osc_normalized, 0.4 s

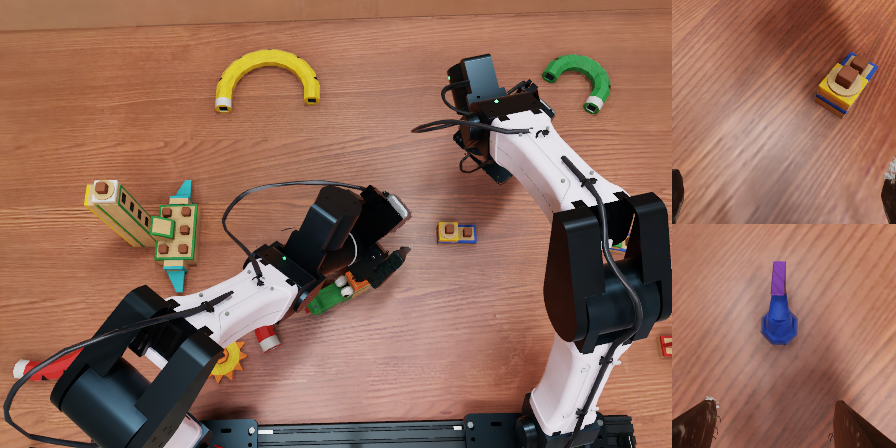R 432 -234 84, 30 -36 -88, -78 -62 -1, 55. L 306 -47 84, 44 -64 -63, -82 -57 0, 91. Camera 19 24 908, 34 1 -94, -2 -100 -1

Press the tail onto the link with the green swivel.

[0.013, -0.018, -0.070, 0.000, 0.000, 0.012, -0.17, 0.000, 0.004, 0.000, 0.000, 0.000, 0.000, -1.00]
